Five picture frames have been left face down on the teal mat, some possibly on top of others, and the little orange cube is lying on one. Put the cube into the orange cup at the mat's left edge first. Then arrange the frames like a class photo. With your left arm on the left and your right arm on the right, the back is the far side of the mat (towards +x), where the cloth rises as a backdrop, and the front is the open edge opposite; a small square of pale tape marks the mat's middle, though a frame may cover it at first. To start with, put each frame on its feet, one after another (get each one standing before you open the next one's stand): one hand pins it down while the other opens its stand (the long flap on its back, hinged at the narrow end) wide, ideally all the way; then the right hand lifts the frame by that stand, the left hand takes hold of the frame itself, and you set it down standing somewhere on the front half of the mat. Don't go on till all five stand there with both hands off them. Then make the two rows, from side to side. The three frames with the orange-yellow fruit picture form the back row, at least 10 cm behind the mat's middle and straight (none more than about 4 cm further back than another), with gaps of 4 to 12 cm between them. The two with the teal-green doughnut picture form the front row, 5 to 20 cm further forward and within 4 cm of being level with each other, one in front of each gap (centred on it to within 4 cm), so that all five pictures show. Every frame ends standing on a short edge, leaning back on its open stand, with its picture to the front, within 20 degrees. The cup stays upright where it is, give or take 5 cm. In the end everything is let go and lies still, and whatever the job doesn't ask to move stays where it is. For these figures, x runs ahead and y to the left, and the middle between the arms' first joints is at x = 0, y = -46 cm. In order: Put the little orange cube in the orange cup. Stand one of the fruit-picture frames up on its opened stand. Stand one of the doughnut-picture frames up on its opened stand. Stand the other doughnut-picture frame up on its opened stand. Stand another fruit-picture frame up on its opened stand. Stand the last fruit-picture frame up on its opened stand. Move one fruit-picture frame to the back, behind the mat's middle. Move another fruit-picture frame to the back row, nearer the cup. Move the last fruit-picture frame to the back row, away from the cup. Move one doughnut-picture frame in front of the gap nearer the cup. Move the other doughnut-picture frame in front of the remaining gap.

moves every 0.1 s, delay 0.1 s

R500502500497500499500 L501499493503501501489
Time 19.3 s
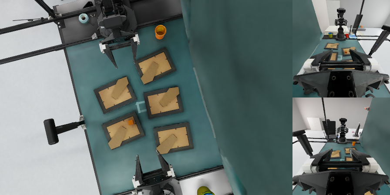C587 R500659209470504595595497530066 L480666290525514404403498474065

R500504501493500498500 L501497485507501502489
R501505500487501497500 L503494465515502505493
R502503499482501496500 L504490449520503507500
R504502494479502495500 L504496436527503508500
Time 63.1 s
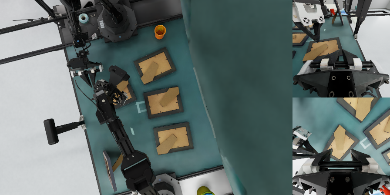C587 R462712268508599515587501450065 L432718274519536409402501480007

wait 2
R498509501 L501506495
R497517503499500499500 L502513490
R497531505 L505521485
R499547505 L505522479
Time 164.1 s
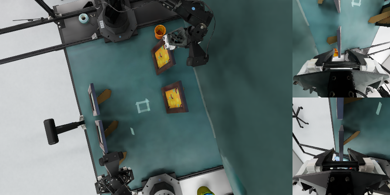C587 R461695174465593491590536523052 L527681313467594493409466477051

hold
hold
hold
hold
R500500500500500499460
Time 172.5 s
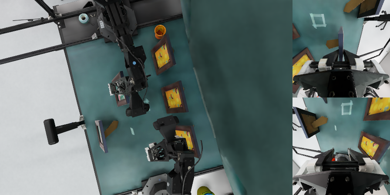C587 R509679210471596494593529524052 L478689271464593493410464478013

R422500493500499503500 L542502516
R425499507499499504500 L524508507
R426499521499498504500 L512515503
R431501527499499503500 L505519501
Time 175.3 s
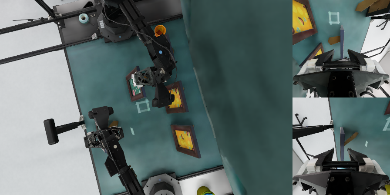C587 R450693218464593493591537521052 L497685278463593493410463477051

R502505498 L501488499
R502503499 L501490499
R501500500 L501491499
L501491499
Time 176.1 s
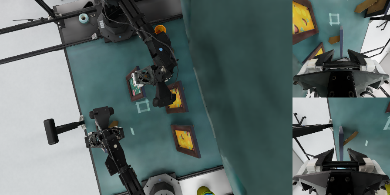C587 R450694217465593492591536521052 L498682278464593492410464477051

hold
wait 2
R500500500500500500460
R500500500500500500460
R500500500500500500462
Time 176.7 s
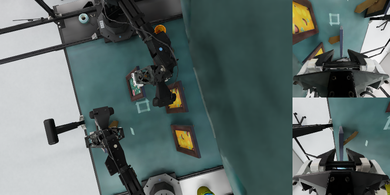C587 R450694217465593492591536521030 L498681278465593492410464477051

R500500500500500500481
R500500500500500500488
R500500500500500500488
R500500500500500500488
R500491500 L495495503499499497500
R500483500 L491490506498499494500
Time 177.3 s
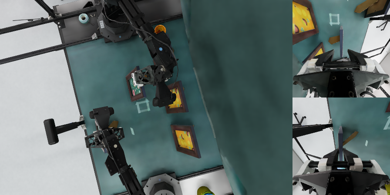C587 R450694217465593492591536520013 L498681278465593491410464477051

R516477504 L484485510497500491500
R531472509 L480484514496500490500
R555475513503500502490 L478484517495499489500
R571481515504500502490 L479485518495499489500
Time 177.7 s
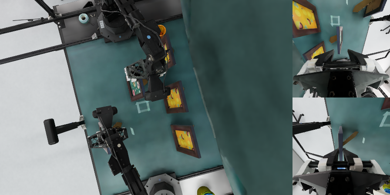C587 R457691217466593489591535521013 L493674281477596485406474477051

R579488513503500501490 L480487520494499489500
R580492511502499501490 L480488520493499489500
R576494509 L481489521492499489500
R574494508 L482491522492499489500
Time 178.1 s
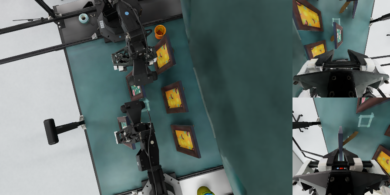C587 R485688223466593490591536523013 L486666288491596474404485477051

R557499506 L484493523491499490500
R542502504 L485494523491499490500
R521509502 L487496522490498490500
R510515500 L488498522490499491500
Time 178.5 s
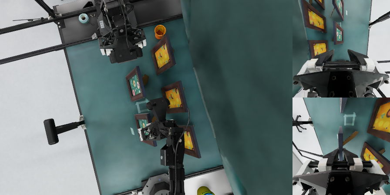C587 R505689226466594492591535522013 L480659297505591460403495476051

R503519500 L493503515493499494500
R500519499 L497507508497500496500
R500511499 L500510501
R500505500 L501511498503500500500
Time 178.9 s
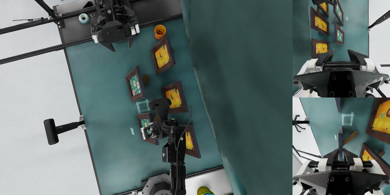C587 R506694226466594492591535523013 L477656303512585449403499475051

R499504498 L501512497504500501500
R499504498 L502512497504500501500
R499504498 L502512497504500501500
R499504498 L502512496504500500500
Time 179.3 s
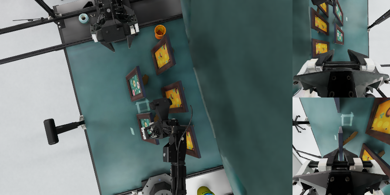C587 R506694226465593492591536522013 L477656303512585449403499476051

R498504498 L502509497503500500500
R498504498 L501505498
R498504498 L500503499
R498504498
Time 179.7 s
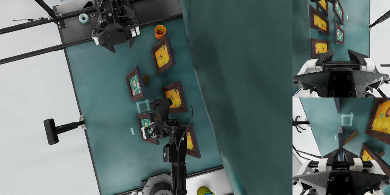C587 R507694226465593493591536522013 L478659302512586451403500475051

R498504498
R498504498
R498504498
R498504498
R498504498
R498504498
R499504498499498500540
R499503498499498500540
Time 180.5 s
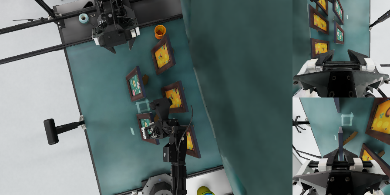C587 R507695226465593492591536522017 L478659302512587451403500476051

R500498498499498500532
R502491500500499500512
R506473501
R512456505503500499500
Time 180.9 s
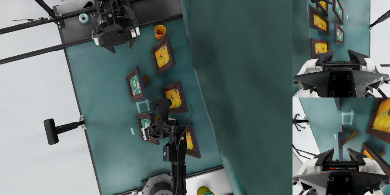C587 R507694225465593490590536523052 L478659302512587451403500476051

R508442493509501494500
R502434481516503490500
R492435462525503487500
R485442448530502486500
